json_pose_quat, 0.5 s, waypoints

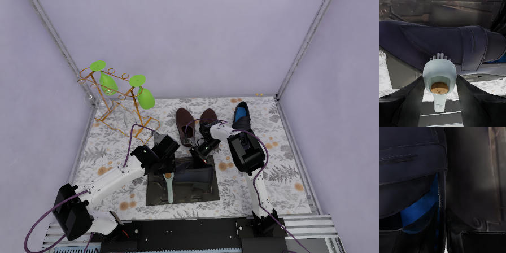R 259 -35 39, -49 70 -52, 57 -20 -80, 8. L 225 84 143, 43 -11 -90, 5 -99 15, 43. Camera -123 -7 973, 56 -1 -83, -2 -100 0
{"right": {"position": [0.259, -0.035, 0.039], "rotation": [0.484, -0.773, -0.405, 0.061], "gripper": 0.008}, "left": {"position": [0.225, 0.084, 0.143], "rotation": [0.066, 0.973, 0.040, 0.218], "gripper": 0.043}}

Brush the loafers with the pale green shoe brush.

{"right": {"position": [0.254, -0.038, 0.035], "rotation": [0.463, -0.777, -0.419, 0.078], "gripper": 0.000}, "left": {"position": [0.244, 0.167, 0.159], "rotation": [0.042, 0.985, -0.044, 0.164], "gripper": 0.000}}
